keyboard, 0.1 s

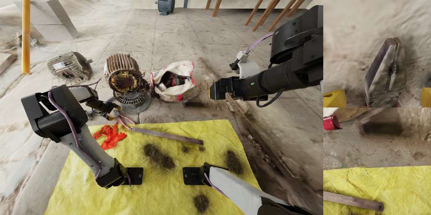R 244 263 220, -3 89 46, 100 2 2, 94. L -328 580 306, 38 92 7, 51 -28 82, 61. Camera 582, 0 85 52, 100 0 0

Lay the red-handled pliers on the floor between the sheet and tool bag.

L> f1 s1 x39
